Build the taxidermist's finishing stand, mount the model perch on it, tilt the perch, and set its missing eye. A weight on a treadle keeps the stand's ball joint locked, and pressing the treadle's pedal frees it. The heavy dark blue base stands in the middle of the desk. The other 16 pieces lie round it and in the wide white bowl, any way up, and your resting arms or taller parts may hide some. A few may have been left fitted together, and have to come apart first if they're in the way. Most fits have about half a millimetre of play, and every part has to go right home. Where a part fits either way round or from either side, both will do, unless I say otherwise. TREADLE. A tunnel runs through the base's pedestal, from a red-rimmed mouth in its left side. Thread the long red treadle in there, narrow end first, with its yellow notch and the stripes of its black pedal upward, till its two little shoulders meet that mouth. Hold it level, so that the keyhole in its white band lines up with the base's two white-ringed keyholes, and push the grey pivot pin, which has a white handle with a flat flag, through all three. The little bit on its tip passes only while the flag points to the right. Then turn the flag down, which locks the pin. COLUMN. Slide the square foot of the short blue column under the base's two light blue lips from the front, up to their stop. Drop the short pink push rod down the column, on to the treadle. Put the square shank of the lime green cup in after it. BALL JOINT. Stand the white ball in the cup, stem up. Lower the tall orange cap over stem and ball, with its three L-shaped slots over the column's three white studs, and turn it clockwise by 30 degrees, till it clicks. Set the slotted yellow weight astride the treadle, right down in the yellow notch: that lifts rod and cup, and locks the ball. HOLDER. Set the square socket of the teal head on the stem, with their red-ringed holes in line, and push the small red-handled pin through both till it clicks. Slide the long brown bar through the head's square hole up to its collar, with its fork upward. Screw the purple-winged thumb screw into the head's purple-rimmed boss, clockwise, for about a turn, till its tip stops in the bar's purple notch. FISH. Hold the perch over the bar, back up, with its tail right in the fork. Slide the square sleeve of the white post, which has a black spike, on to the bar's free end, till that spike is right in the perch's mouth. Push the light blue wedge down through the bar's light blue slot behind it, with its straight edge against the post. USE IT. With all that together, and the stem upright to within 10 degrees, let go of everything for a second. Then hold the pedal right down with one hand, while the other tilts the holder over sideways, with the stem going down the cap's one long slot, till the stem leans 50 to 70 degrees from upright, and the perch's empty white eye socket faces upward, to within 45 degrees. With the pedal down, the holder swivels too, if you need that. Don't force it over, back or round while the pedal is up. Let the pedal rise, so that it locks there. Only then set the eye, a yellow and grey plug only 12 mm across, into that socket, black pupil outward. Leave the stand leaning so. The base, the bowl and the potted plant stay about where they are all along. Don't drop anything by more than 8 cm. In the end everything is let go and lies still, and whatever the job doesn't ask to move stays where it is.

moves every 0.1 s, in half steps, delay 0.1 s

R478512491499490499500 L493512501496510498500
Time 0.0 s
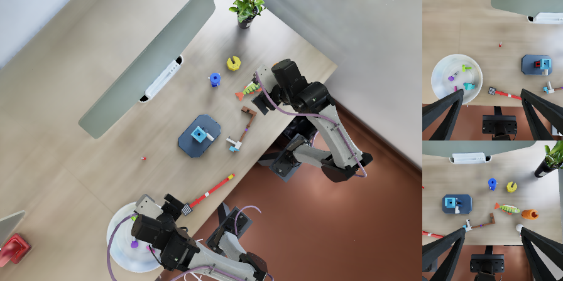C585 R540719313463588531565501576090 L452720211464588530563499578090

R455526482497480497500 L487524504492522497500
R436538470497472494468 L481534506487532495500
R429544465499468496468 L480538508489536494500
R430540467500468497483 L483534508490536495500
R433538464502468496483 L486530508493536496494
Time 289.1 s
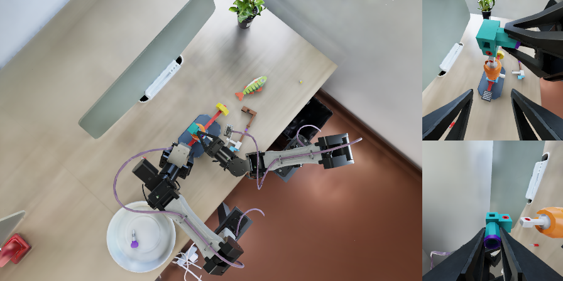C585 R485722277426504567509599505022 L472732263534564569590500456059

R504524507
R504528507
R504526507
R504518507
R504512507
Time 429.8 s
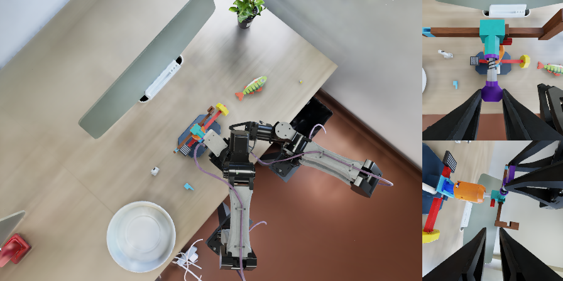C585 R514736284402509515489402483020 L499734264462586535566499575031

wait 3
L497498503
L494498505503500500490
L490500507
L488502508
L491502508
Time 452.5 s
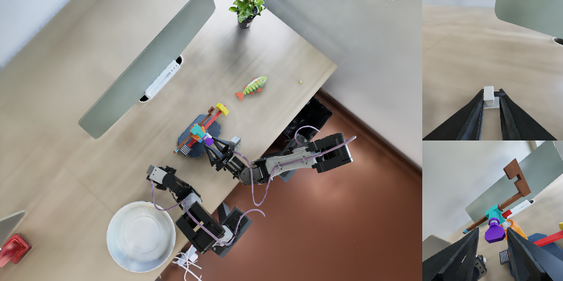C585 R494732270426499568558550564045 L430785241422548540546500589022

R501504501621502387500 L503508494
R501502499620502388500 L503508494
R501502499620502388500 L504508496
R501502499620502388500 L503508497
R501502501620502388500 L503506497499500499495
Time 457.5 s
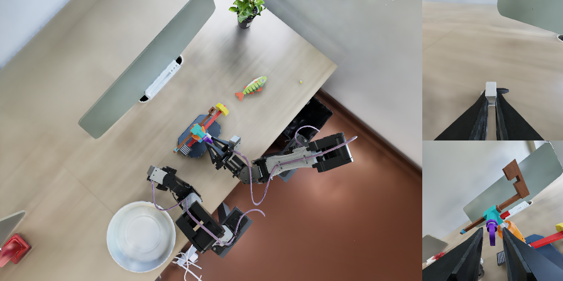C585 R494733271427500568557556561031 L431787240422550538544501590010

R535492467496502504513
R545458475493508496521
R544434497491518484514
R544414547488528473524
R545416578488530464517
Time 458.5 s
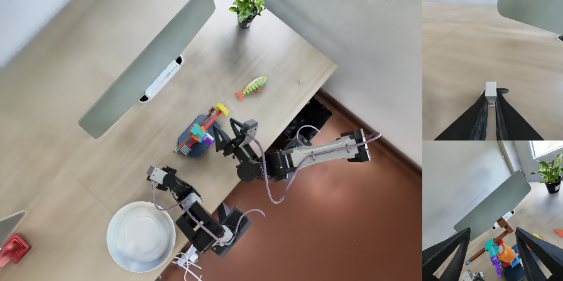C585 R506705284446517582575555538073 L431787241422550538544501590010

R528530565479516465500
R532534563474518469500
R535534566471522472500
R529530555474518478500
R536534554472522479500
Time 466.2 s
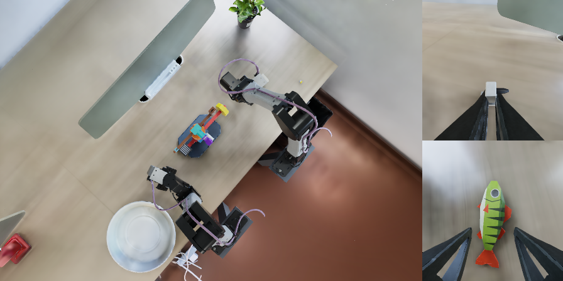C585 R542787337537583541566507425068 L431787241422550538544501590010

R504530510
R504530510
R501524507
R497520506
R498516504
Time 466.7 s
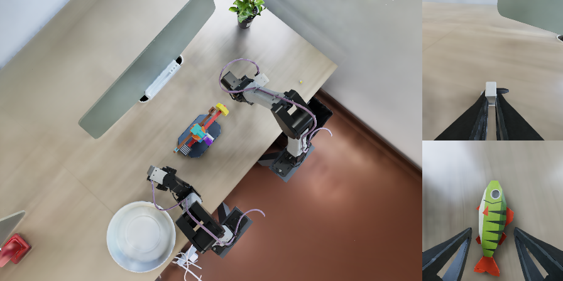C585 R543790338537583541566507426068 L431787241422550538544501590010

R497516503
R499516501
R499516501
R500514503
R500508503
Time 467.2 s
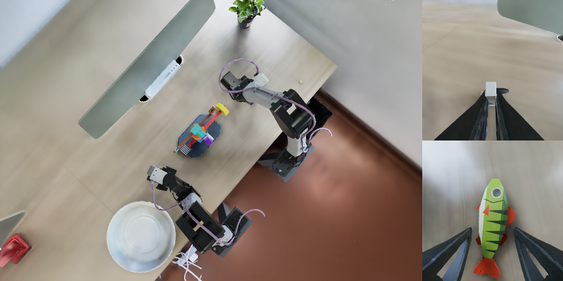C585 R543791338537584540567507426068 L431787241422550538544501590010

hold
hold
hold
hold
R500502500500500500494
R500504500500500500494
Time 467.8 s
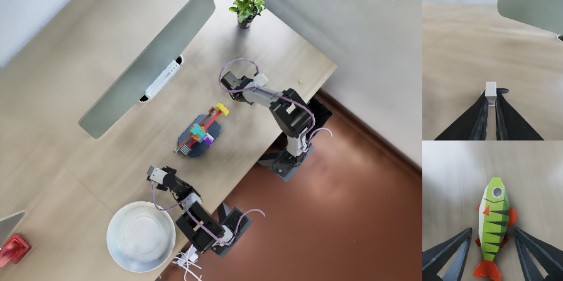C585 R543792339536584540567507426065 L431787241422550538544501590010

R500504500500500500490
R500502500499500499493
hold
hold
hold
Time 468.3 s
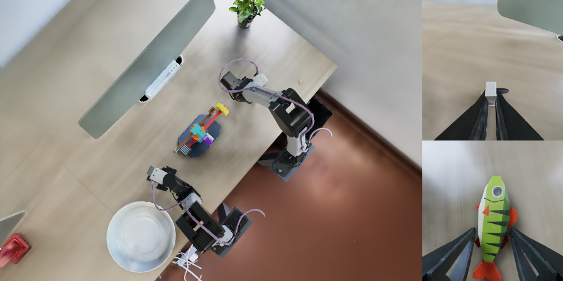C585 R543793339537584540567506426056 L431787241422550538544501590010

hold
R500498500500500500460
R500498500500500500460
R499496496499500501460
R500496497499500501460
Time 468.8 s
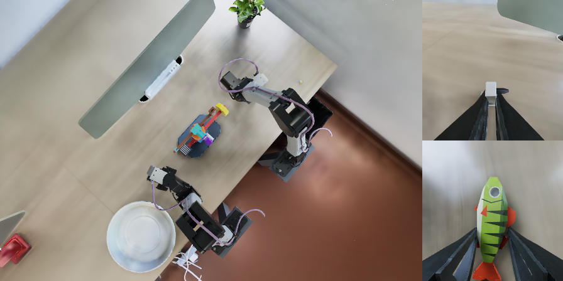C585 R543792339537584540567507426047 L431787241422550538544501590010

R500496497499500501460
R500496497
R500496497
R500496497
R500496497
R500496497
R500496497
R500496497
R500496497
R500496497
R500498497
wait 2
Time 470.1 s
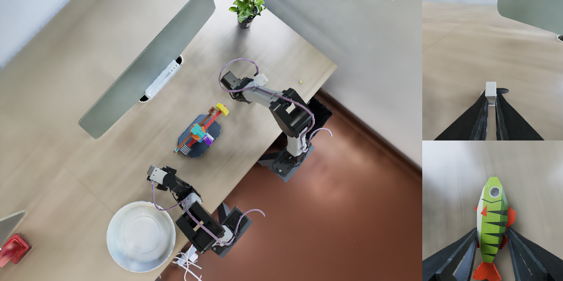C585 R543792338536584539567506426047 L431787241422550538544501590010

hold
R500474506
R500448508504500499490
R489406521506492500490
R476372536508484503490
R466350546508472503490
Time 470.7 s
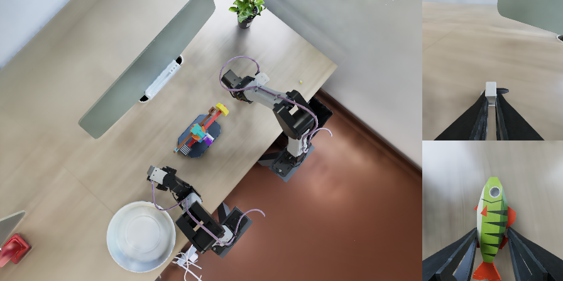C585 R543785338535585539568505427047 L431787241422550538544501590010

R467346544506464500490
R475352535504458496490
R479356528502454493490
R485354519503452492490
R487348515506450492490
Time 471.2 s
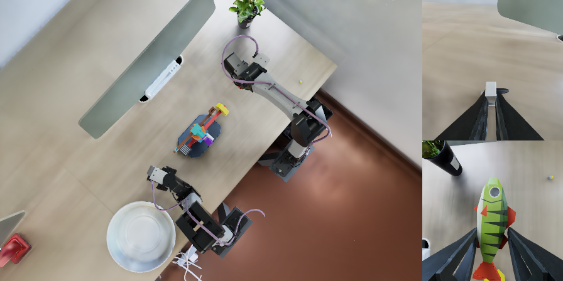C585 R536756345522585548582510443047 L431787241422550538544501590010

R493346507510450490490
R499346501512448489490
R501394501510462490490
R501440504507476493490
R498480507503488494490
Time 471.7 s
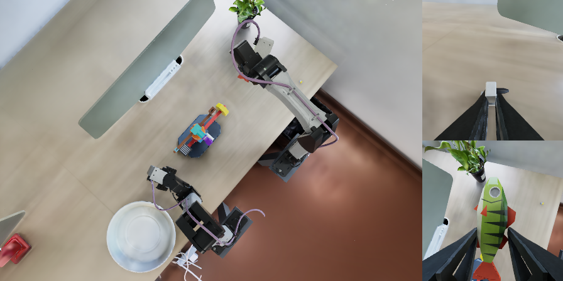C585 R535730345511583555594509468047 L431787241422550538544501590010

R494492511506494497490
R491488517508498500490
R489488521510498502490
R489488521508500503490
R491488520508500503490
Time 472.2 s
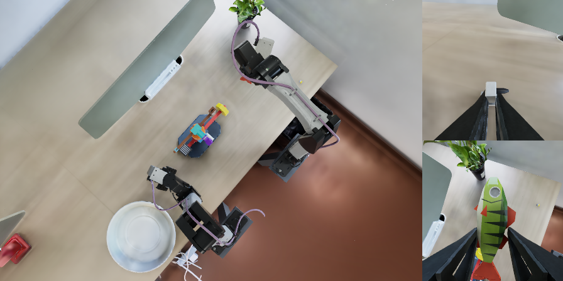C585 R536730344511584554596506472047 L431787241422550538544501590010

R492490515508502503490
R495498513
R500502508
R501504504
R501504501
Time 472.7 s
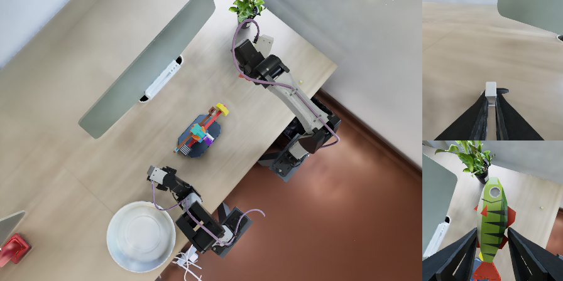C585 R534728346509582557596509472047 L431787241422550538544501590010

hold
hold
hold
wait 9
R500474489499486496490
R501446480502474493490
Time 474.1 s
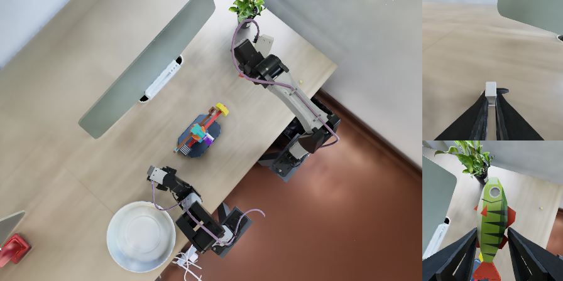C585 R535728346510581557596508472047 L431787241422550538544501590010

R499432476502470493490
R497412470507462493490
R494402462509454492490
R493418460509460495490
R485418454510454493490
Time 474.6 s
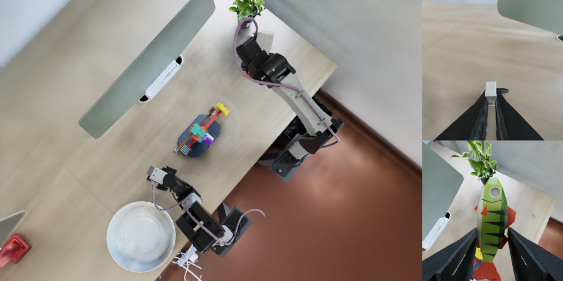C585 R535716345504579561599503489047 L431787241422550538544501590010

R479424451512450492490
R468426448515446489490
R461426446516442491490
R455432446517442489490
R451438447520442489490
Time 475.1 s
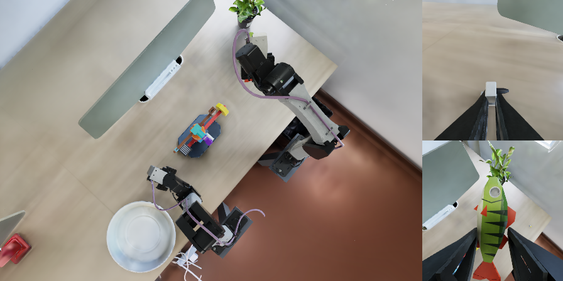C585 R529707337493575566598493518047 L431787241422550538544501590010

R444446449520444489490
R439448450524444491490
R437456450524446491490
R435460451526446490490
R434464450527448491490
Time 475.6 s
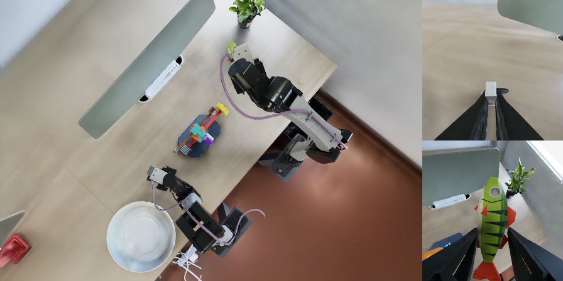C585 R517703327478570568585480548047 L431787241422550538544501590010

R432466448529448492490
R435468443530450494490
R436462440531450495490
R437460436533450497490
R437458436533452497490
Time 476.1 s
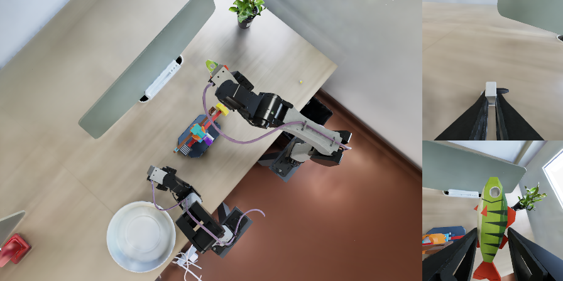C585 R504704316463565567563465569047 L431787241422550538544501590010

R441460432534452498490
R444460429533452500490
R449460428533452500490
R450456426534452501490
R454458425535454503490
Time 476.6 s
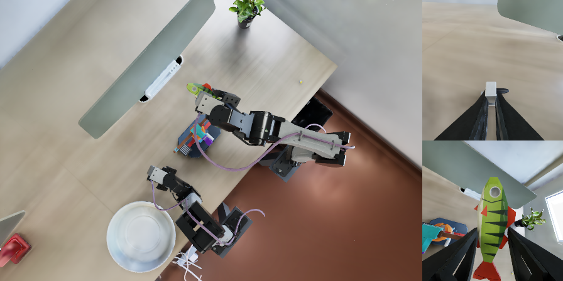C585 R493704302448558563536448578047 L431787241422550538544501590010

R457462425535454503490
R461462427535454505490
R461460429534454507490
R464460432535454508490 L500476500
R465458434536454510490 L500450500
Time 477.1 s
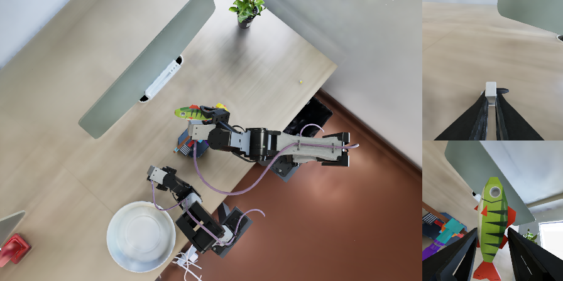C585 R487706289436552557511434574047 L431786240422550538544501590010

R471462442535458511490 L506424503500504500491
R475460450532460514490 L512414507500508500491
R477458458528464515490 L517424509497510497491
R480458461526466516490 L526434514496514496491
R480458461526464516490 L532438517495518494491
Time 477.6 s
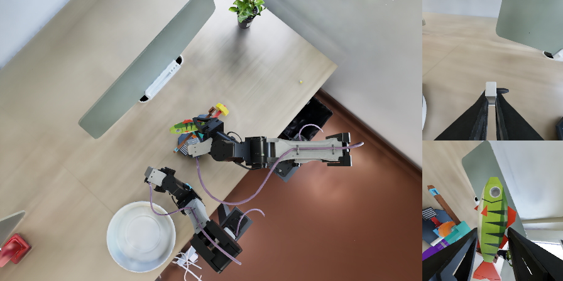C585 R482708281426544551493420559047 L432768241421545541545499589010

R482462460526464516490 L536434518495520494491
R486458467518470516490 L526456516493516496491
R487458471519472518490 L526452516494518497491
R488458476522470518490 L531450515494520497491
R489464477525468518490 L536432515496522498491
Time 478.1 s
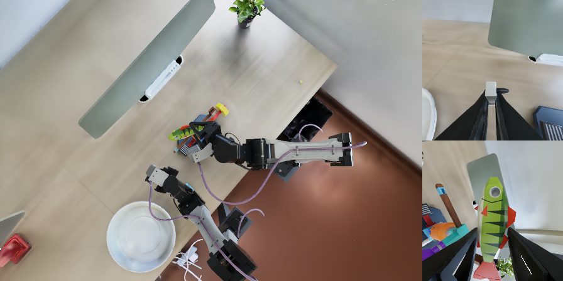C585 R481710278420539546485413547047 L437757242424546546552499585010

R491466478531468518490 L538412520500522500491
R491462478533466521490 L538410520500522500491
R494458481532470522490 L533434515497520497491
R495454483533470524490 L536444513494520497491
R496452484537468525490 L538444511494520497491
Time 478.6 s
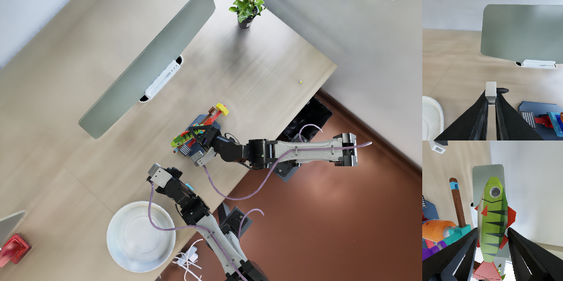C585 R480714276414533540478407529047 L443740244429543555561498580010

R498450486529474525490 L531458512494518497491
R499450484530474524490 L529450514499516499491
R499448484529476525490 L529456517499516499491
R502452485525478523490 L528462515499514499491
R502458490522480523490 L528468521500510500491
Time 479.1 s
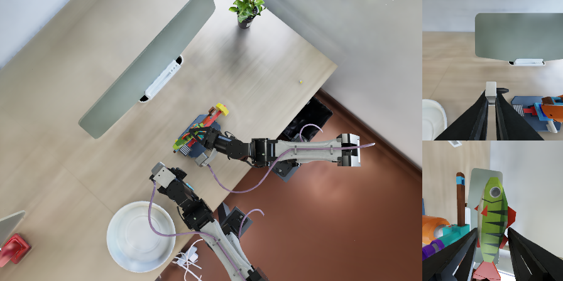C585 R480717276410524535478403510047 L448732246434545560567499575010

R499458490519482523490 L526476525500508500491
R500462492518482522490 L525484526
R500458492515484522490 L513482520
R499458490509486522490 L507482516
R497460491506486521490 L504484516
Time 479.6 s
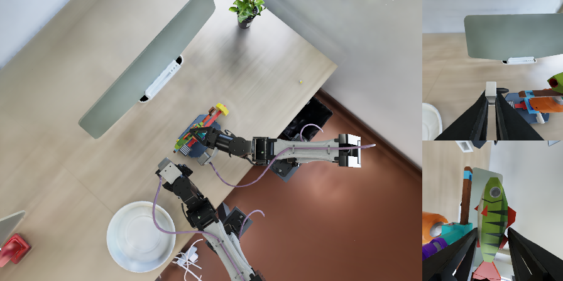C585 R480719277408520533479402500047 L454730250438546564571499570010

R497464491505488520490 L505486517
R496470493504488519490 L505488517
R495474494502488517490 L505490517
R495472491504488516490 L500490511
R493472490502490514490 L495490510
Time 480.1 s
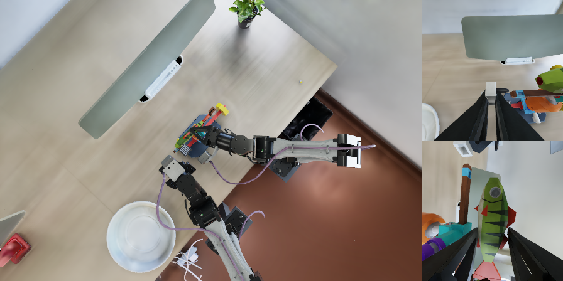C585 R480719279407516532483402498047 L457730252438545564571499570010

R495470486502490514490 L493488507
R496472487501490513490 L493488507
R496472487502490511490 L494488508
R496474487502490511490 L494488508
R498476489502492511490 L496492507
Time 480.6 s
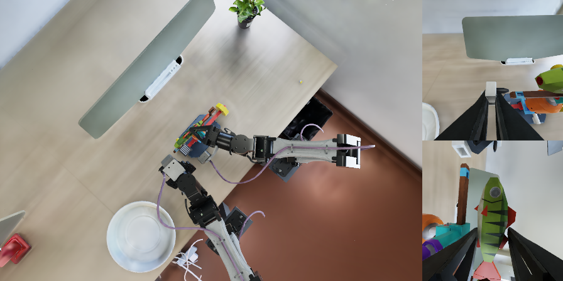C585 R480719278406514531484401498047 L456729253437545563570499571010

R499480493501494507490 L498496504
R500486497501496504490
R501490499
R503490500
R503492500
